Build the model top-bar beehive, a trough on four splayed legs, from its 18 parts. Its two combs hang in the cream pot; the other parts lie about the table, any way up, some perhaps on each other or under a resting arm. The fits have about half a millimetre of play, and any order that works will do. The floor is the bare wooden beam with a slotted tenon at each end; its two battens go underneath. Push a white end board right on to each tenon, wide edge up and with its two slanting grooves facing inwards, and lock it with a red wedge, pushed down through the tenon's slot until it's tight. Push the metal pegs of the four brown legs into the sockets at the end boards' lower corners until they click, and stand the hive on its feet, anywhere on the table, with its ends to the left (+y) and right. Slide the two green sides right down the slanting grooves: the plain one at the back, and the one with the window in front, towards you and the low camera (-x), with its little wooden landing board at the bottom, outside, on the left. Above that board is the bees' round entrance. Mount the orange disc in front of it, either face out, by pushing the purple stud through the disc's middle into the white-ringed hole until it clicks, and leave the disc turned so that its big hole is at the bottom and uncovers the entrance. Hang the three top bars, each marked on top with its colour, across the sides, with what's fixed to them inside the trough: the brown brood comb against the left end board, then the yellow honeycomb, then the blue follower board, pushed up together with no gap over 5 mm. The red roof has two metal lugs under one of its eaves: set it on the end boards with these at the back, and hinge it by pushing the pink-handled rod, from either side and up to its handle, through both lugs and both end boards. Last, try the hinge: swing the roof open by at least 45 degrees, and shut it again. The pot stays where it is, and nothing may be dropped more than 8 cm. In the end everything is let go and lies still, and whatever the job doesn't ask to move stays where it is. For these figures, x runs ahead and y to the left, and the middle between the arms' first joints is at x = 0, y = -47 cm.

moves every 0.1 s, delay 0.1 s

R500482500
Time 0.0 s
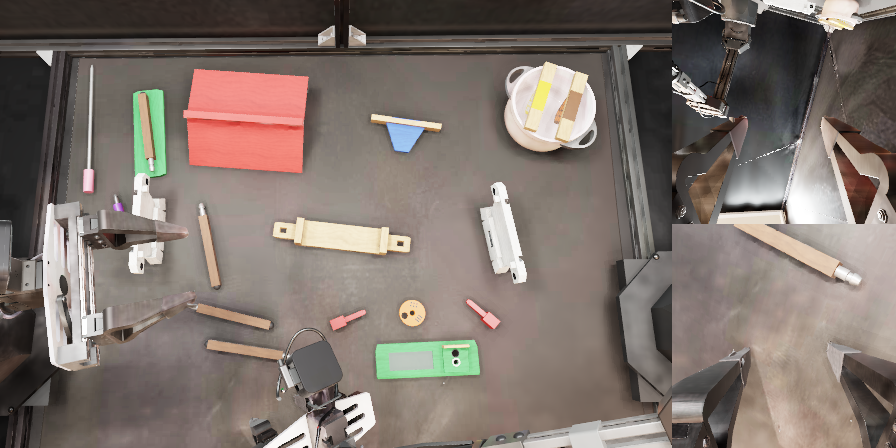C578 R476669225442580517580550534059 L464616266597511520478520595058

R500465499
R499444500
R496427498499501503500
R505426498504504502500
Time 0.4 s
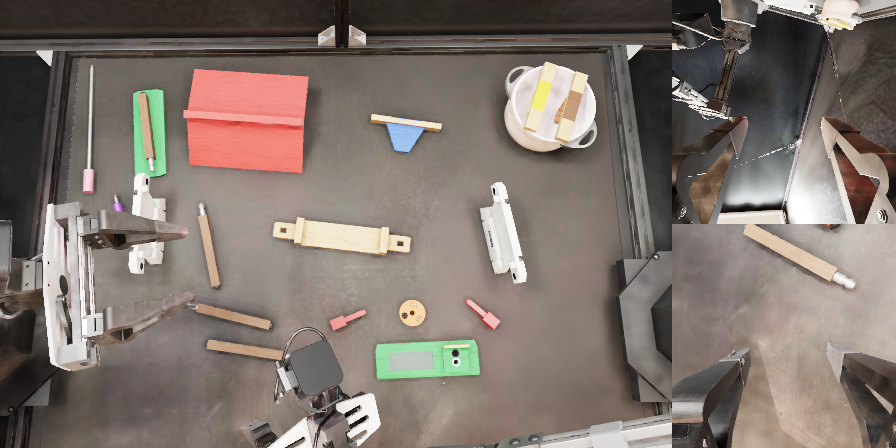C578 R477657226445581518581547536059 L464616266597511520478520595058

R515429500510507500500
R525444499515508498500
R528454501517509497500
R529461503518510497500
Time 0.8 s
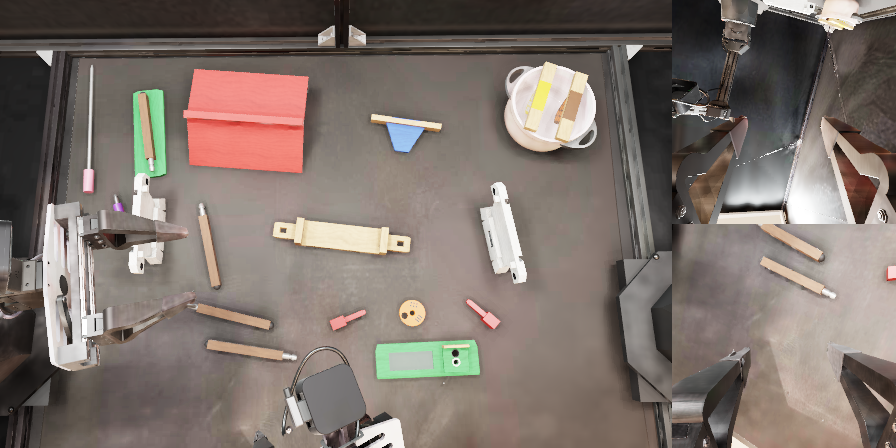C578 R485641226451579536586537536059 L464616266597511520478520595058

R529463504519511497500
R530464505519511498500
R530464504519511498500
R530466505520511498500
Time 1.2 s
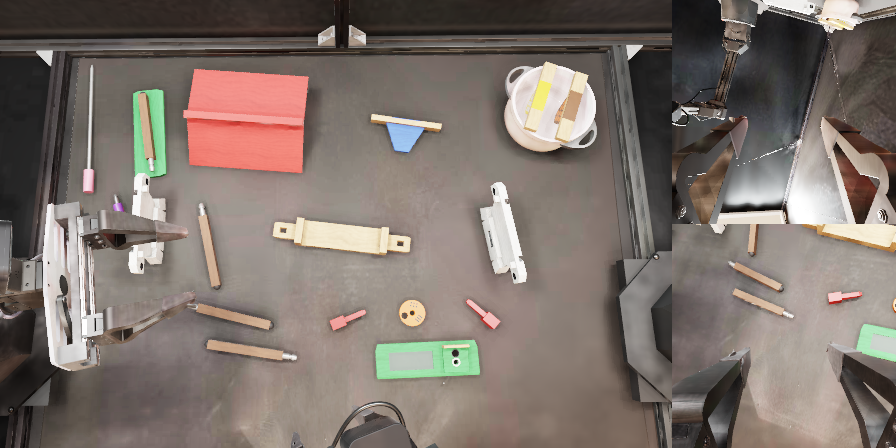C578 R497632228462571560592522532059 L464616266597511520478520595058

R531467505520511497500
R530469504519511497500
R530473504519512497500
R527476503518510497500
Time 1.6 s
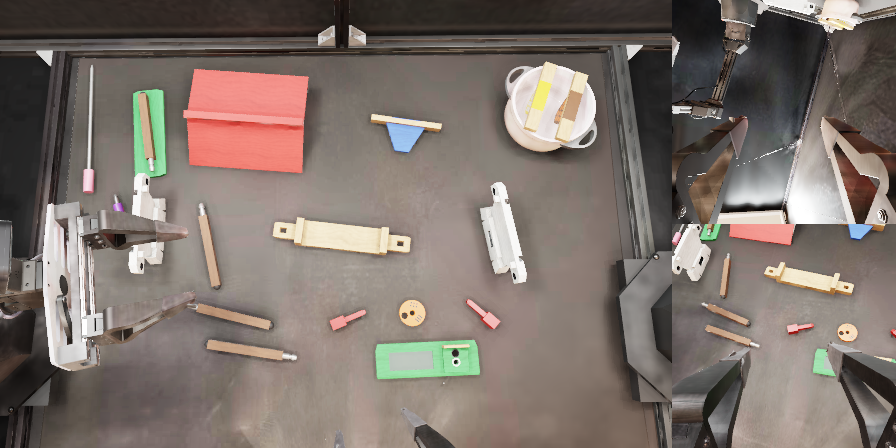C578 R506624229472558577596512526059 L464616266597511520478520595058

R524479503516509497500
R514485501510505499500
R505491500505503501500
R500495500
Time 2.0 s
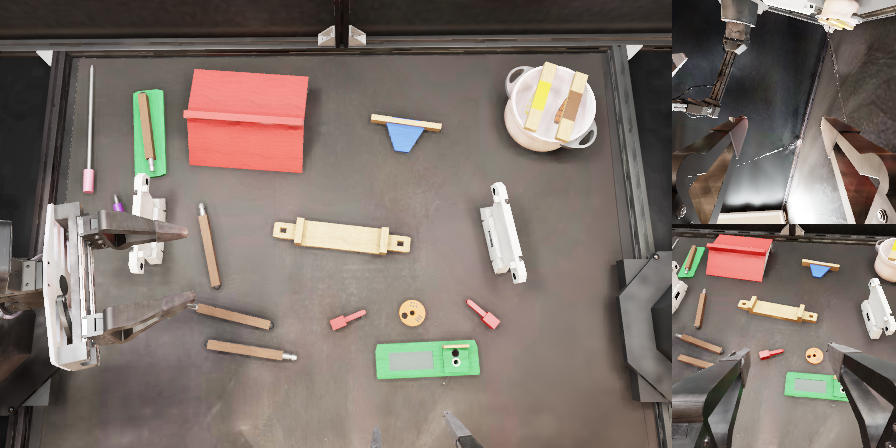C578 R514619230481545587598504519059 L464616266597511520478520595058

R499497500
R498496500
R499497499
R499498499
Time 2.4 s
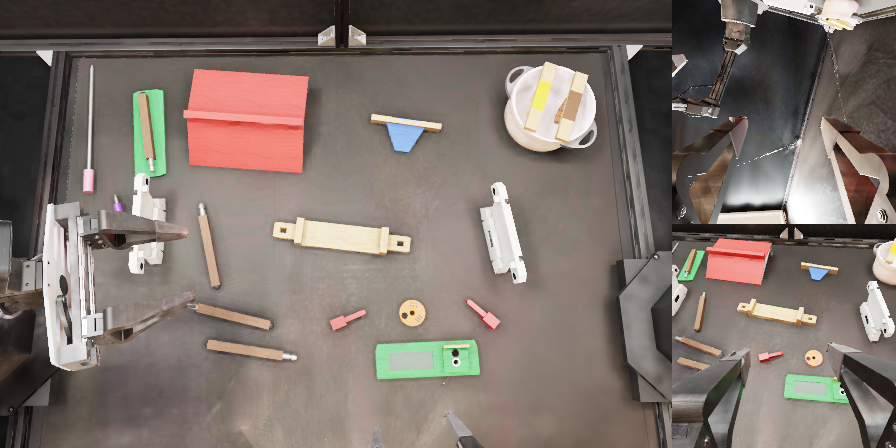C578 R514618230481544588598505519059 L464616266597511520478520595058

hold
hold
hold
R497506507497496497500 L504504495500502506500
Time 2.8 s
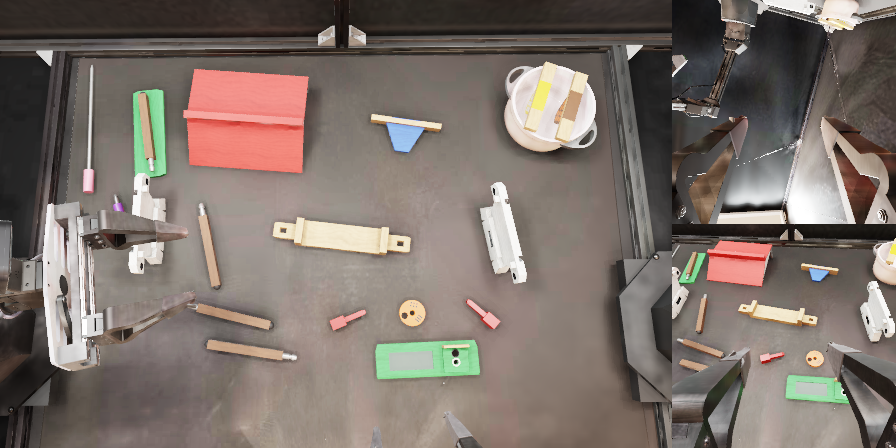C578 R514618230481544588598505518059 L464616266597511520478520595058

R494512514494491493500 L509510490499505512500
R493517522491487490500 L512512486499507517500
R493518529489486489500 L512514483499508520500
R492519531489486488500 L509513483499508521500
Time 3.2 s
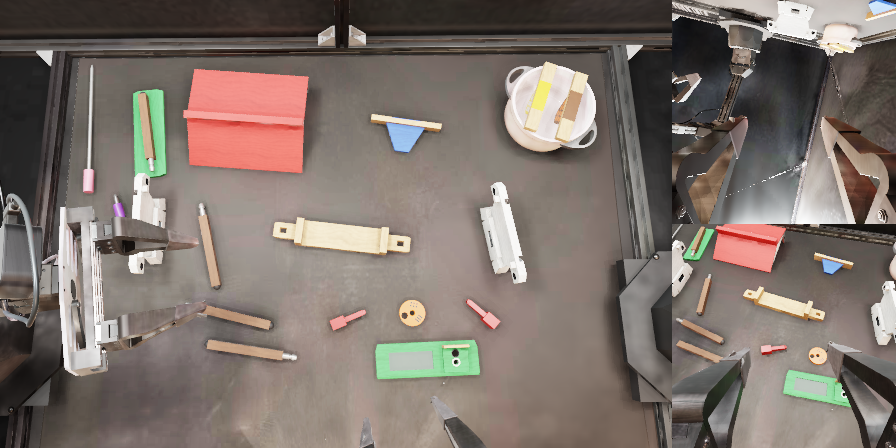C578 R511623233475552582595499530059 L466621263595526515480518596058

R492520531489485488500 L506512484500508521500
R493521530489485488500 L503510486500507522500
R493521529488485488500 L500508487502506522500
R493521529488486488500 L496505489502505521500
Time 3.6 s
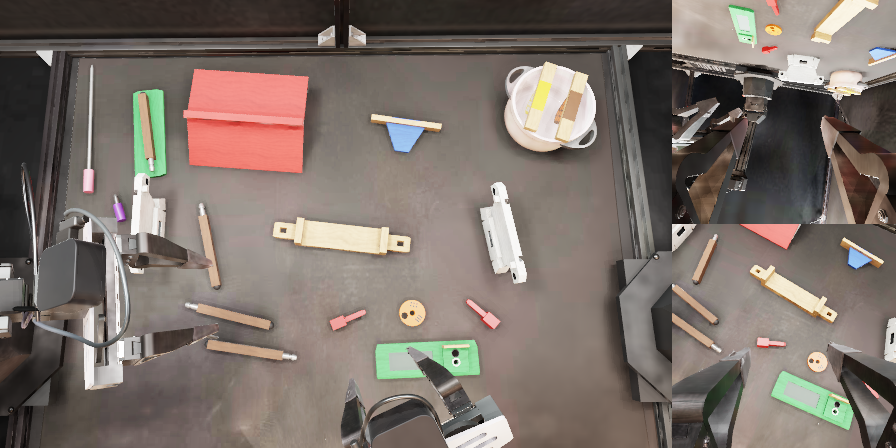C578 R507631244469567567585488551059 L467627258584554507484513598058

R494522529488486489500 L493505492503505521500
R494522529489486489500 L489501491503505521500
R493521528488485489500 L487499490502506521500
R493521527488486489500 L484497489502507522500
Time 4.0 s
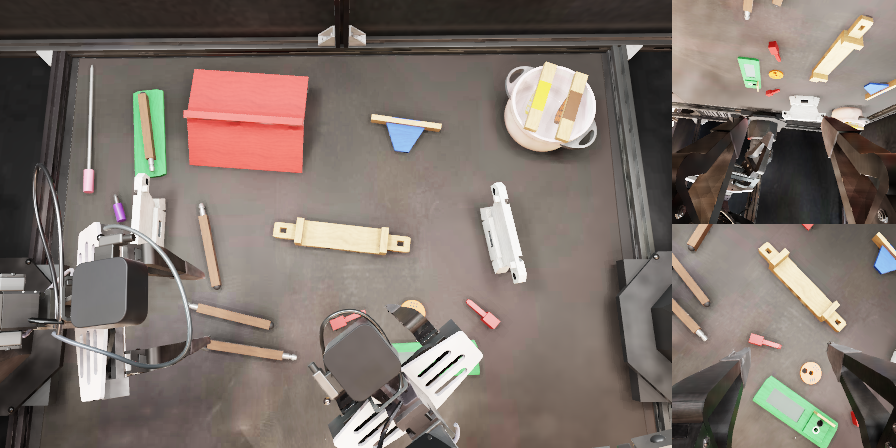C578 R505638252469578554573483566059 L464629255569572504487507599058

R493521527488486489500 L481495490502507521500
R494521527488486489500 L479492490501506520500
R493523526488487489500 L479491490501506519500
R490522527488487490500 L482490492501505516500
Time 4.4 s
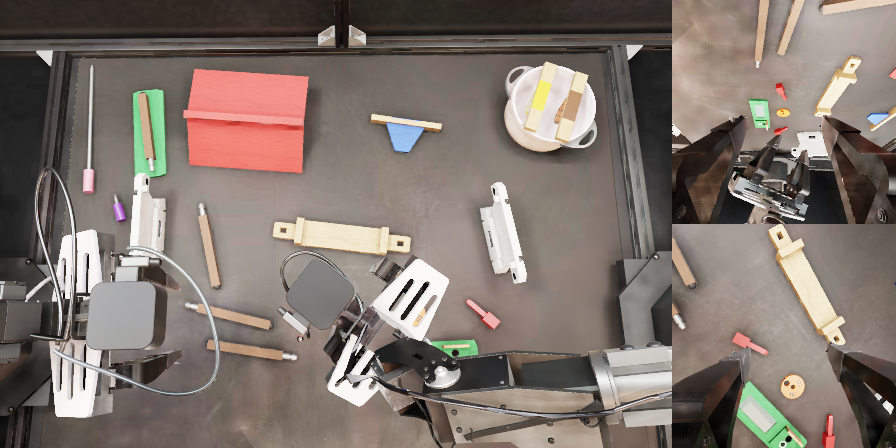C578 R502646262475590536553482583059 L456628252546589501494502600058

R489522525487487490500 L484490494501504513500
R490522525487487490500 L487490496501503510500
R490522526487487489500 L490491496501503508500
R490519525488488490500 L495494497500502504500
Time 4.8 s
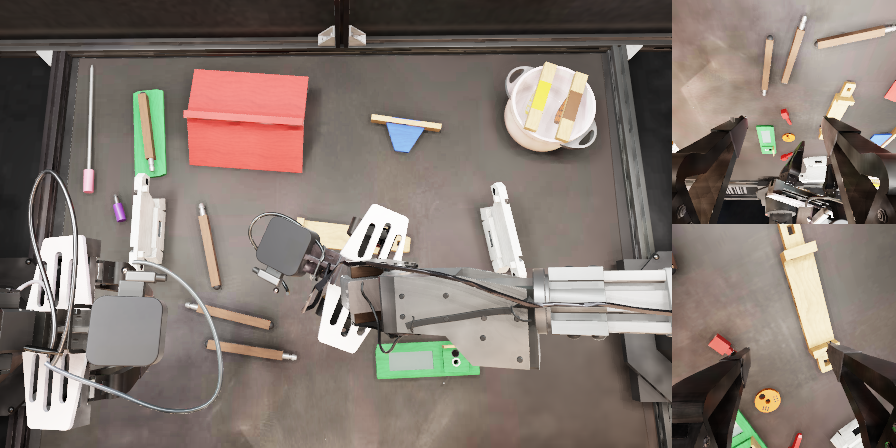C578 R499654271484597520533486593059 L450626251532595501498500600058

R491517521489490492500 L499495498
R493513516492493494500 L501496498
R493510513493494495500 L501496499
R493506510494495497500 L502495499
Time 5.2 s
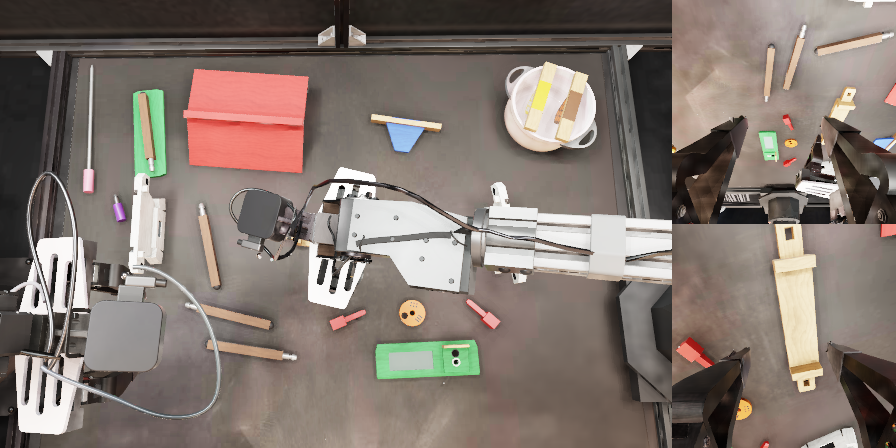C578 R498660278493599509521492597059 L450626250531595501499500600058

R494505508494495497500 L502496499
R495504509495497498500 L501497499
R496501507497498500500 L501498499
R496500506497498500500
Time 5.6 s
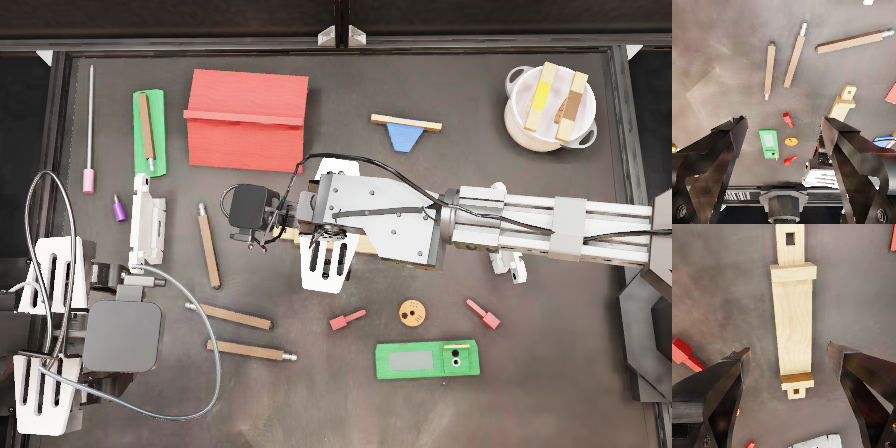C578 R497662281498600505515496599059 L450625250531595500499500600058

R496501505497497499500
R495501506496497499500
R495500507496498500500
R497500506497500501500
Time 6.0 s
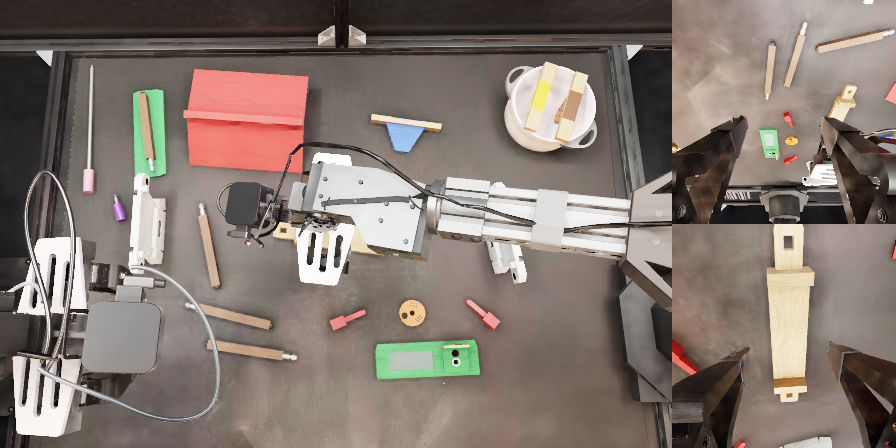C578 R496664282501600502511498599059 L450625250531595500499500600058

R497497502
R497497501
R497497500
R497497500
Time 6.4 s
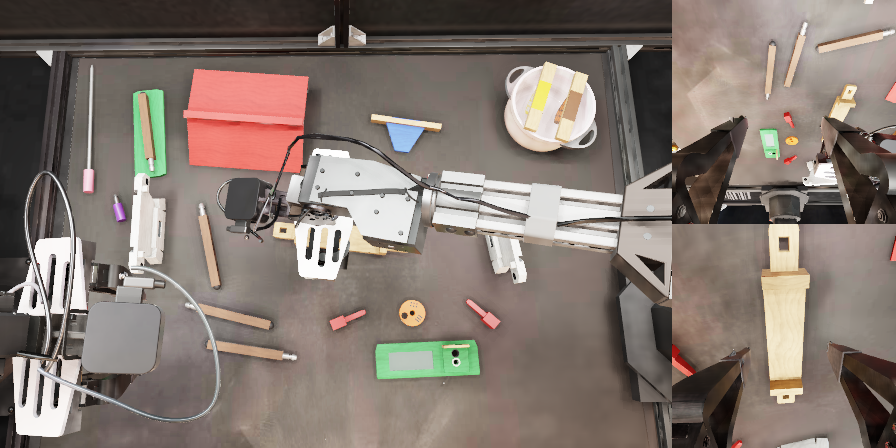C578 R496664283501600501511499599059 L450625250531595500499500600058

R497496501
R498498502
hold
R499498501
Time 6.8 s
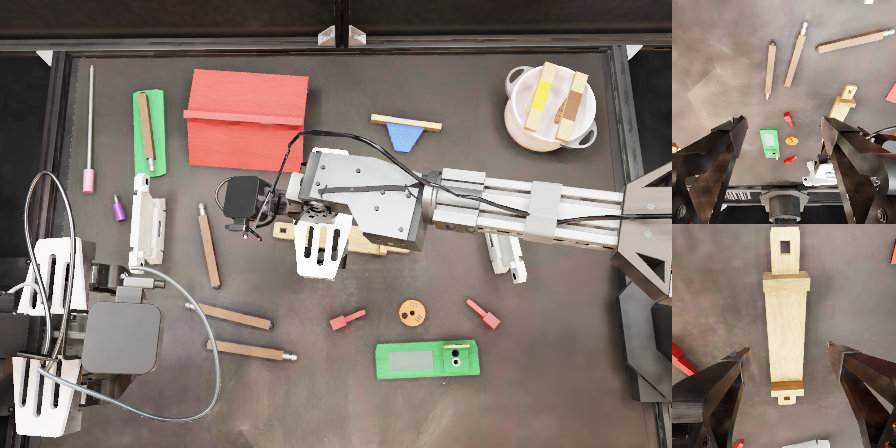C578 R495664283500600500512500599059 L450625250531595500499500600058

R500498501
R499498499
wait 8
R501505500
R502512501
R504517500
R506520500
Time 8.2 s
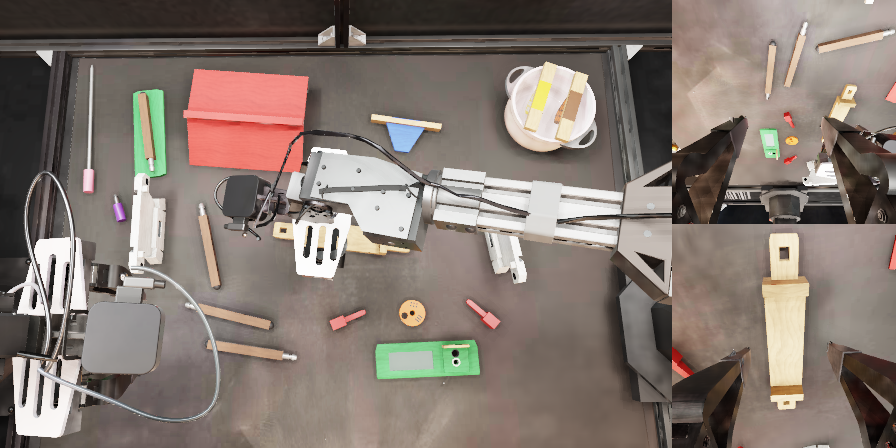C578 R495665283498600501512500599059 L450625250531595500499500600058

R506519499499500497500
R506517500499500497500
R506520499499500496500
R505521499499500497500
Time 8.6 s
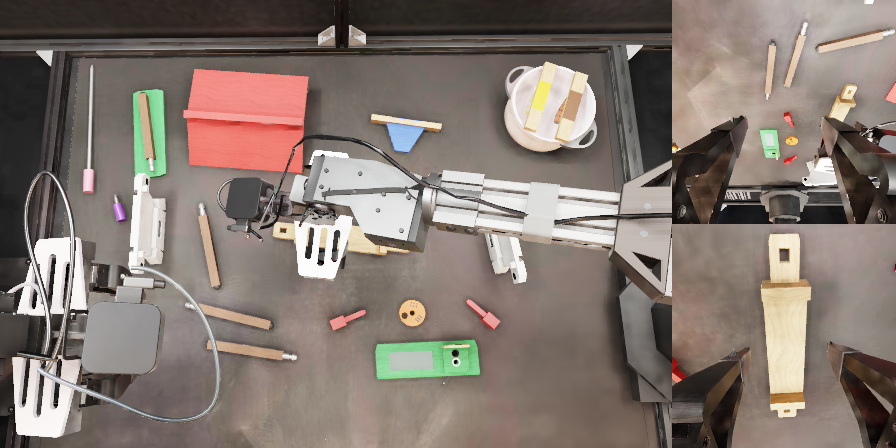C578 R495667283498600501512500599059 L450625250531595500499500600058

R506518499499500497500
R506518500499500497500
R506519499499500497500
R506518499499500497500
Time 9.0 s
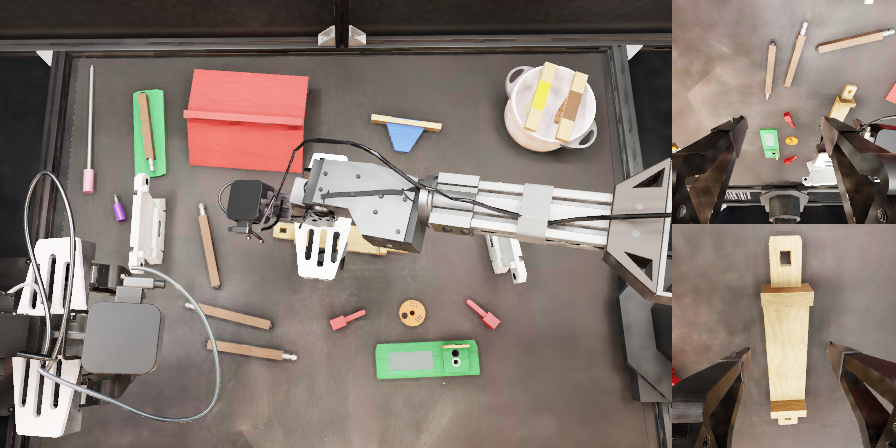C578 R494670283497600500512500599059 L450625250531595500499500600058

R506518499500500497500
R507515499499500497500
R507514499499499496500
R507513498499500496500
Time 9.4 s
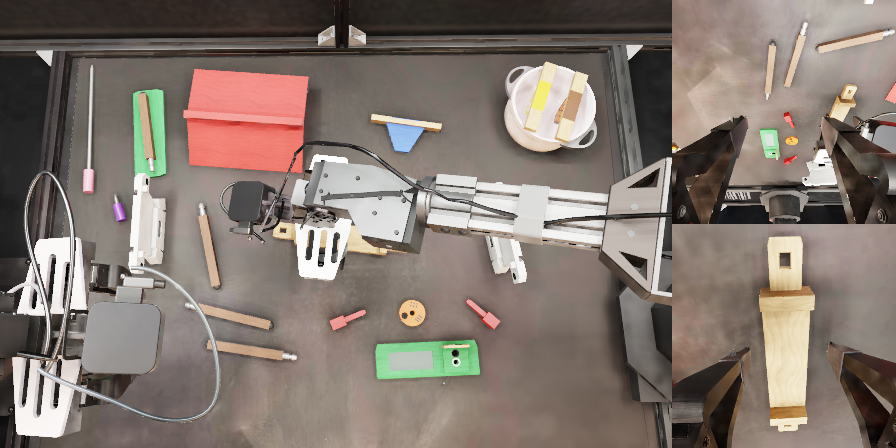C578 R495671283497600501512500599059 L450625250531595500499500600058

R506512499499500497500
R505511500
R505509500
R504506500
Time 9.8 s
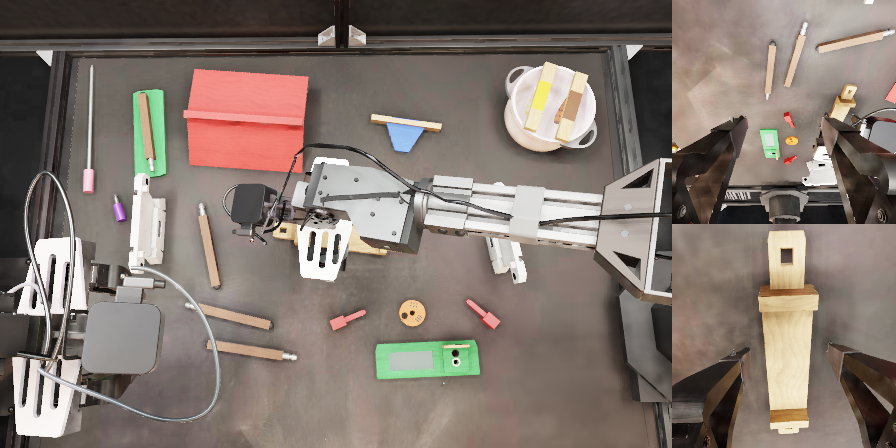C578 R496673283499600500512500599059 L450625250531595500499500600058

R502502500
R501502499
hold
hold
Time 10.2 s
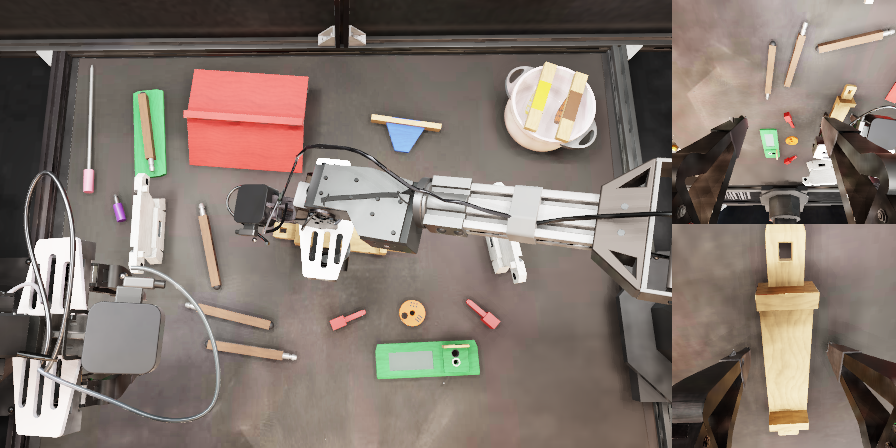C578 R496674283500600500512500599059 L450625250531595500499500600058

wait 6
R500500500500500500460
R499499500501500500460
R499500499500500500460
R500500499500500499465
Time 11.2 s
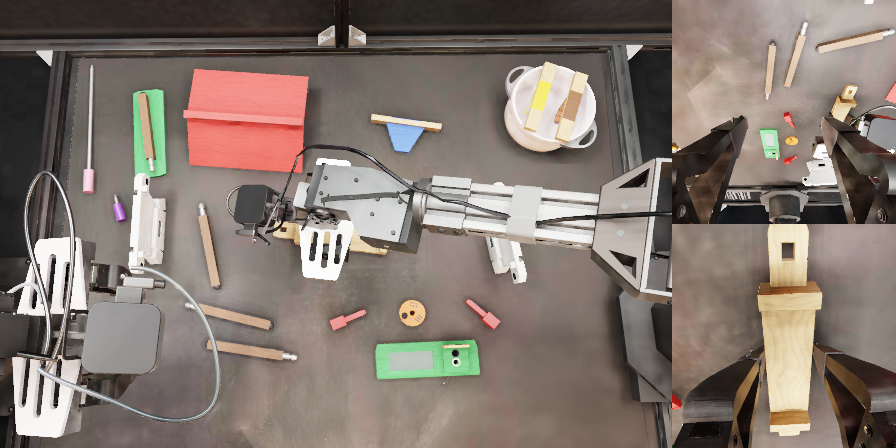C578 R496674283500600500512500599036 L450625250531595500499500600058

R500500501500500500465
R500500501500500500465
R500500501
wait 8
R500485499
R499470499501500502490
R498468501
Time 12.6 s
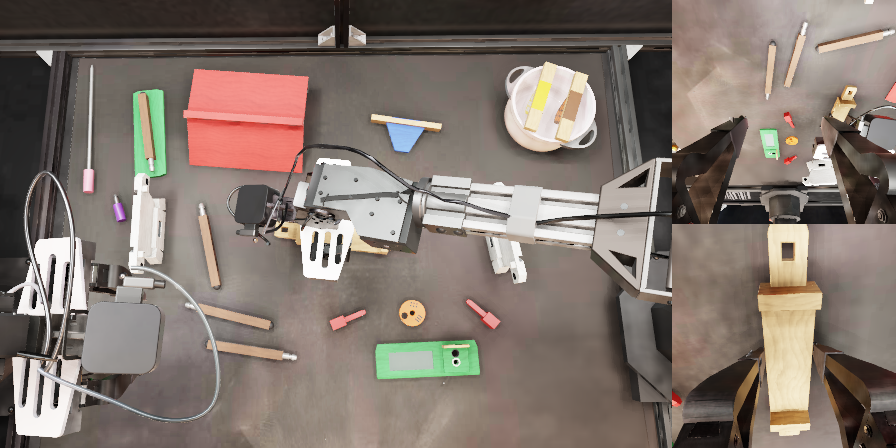C578 R498673283503600499512500599036 L450625250531595500499500600058

R496457501502499512490
R496452501503499519490
R497461500502499516490
R499465500502500516490
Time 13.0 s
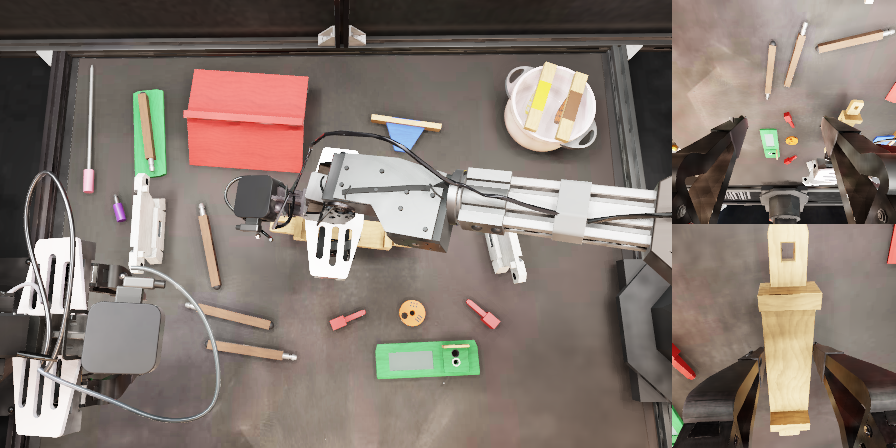C578 R496660283488599502510499600036 L450625250531595500499500600058

R502464501502500518490
R501456502503499523490
R500455502503499525490
R500460504503500524490
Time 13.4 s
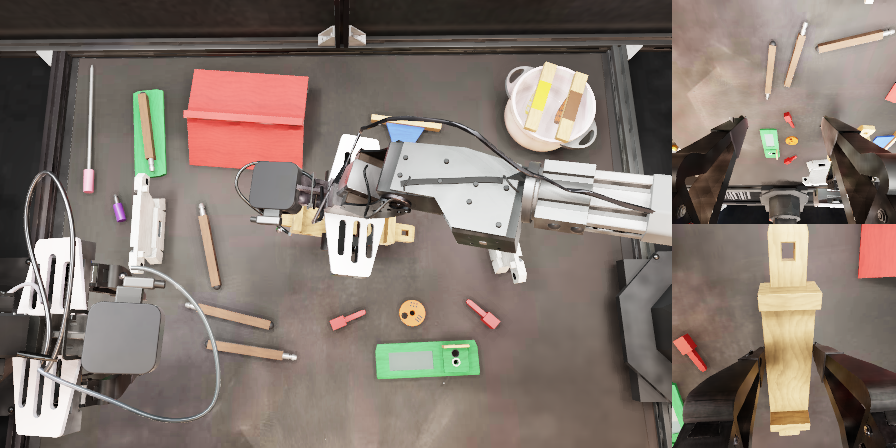C578 R496649283466594504508499600036 L450625250531595500499500600058

R500463507504501523490
R499470512505503522490
R498473516507504523490
R498480522509506522490
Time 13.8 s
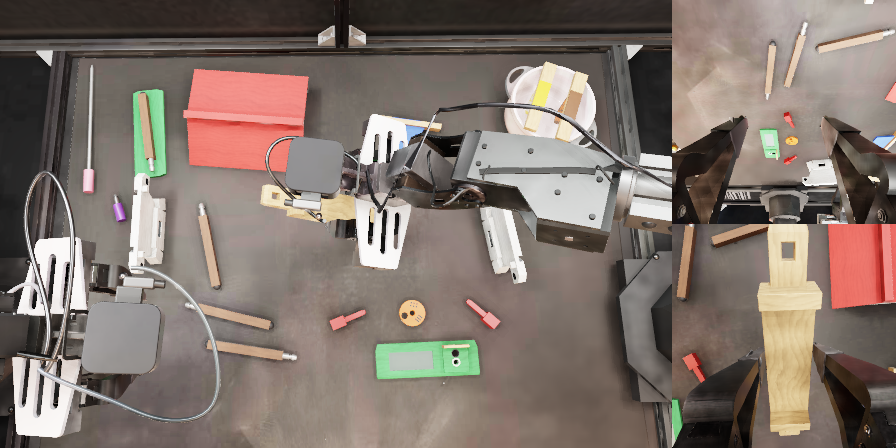C578 R496639286442581510509495599036 L450625250531595500499500600058

R499484526510507521490
R500490530511508519490
R500494532512508519490
R500498529512507519490
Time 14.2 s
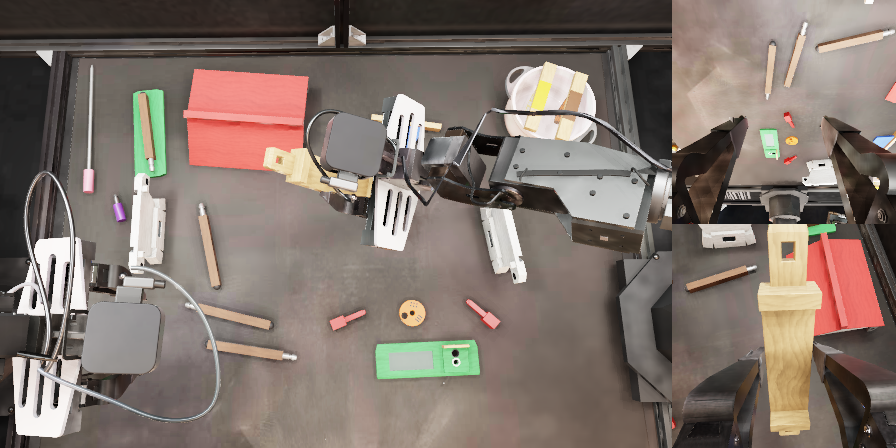C578 R495636294428566522518486597036 L450625250531595500499500600058

R500500526512506519490
R500505516511502519490 L512502510503497496500
R500507508509499519490 L524504519504495491500
R501506502505498513490 L520505517504495493500
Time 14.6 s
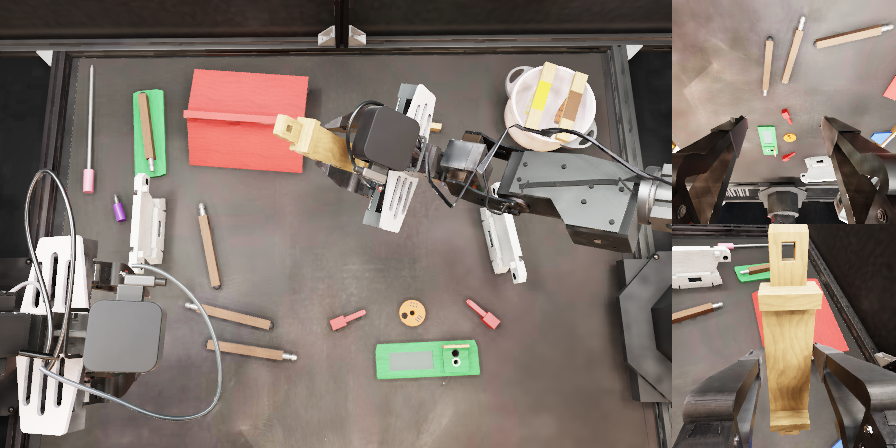C578 R494635303415540535528477593036 L454625252536593503497498600058

R502505495503496511490 L520506520504494493500
R502506490501494511490 L523508523505494492500
R502505489501494512490 L525508526505494491500
R504504485499492512490 L526508529505494489500
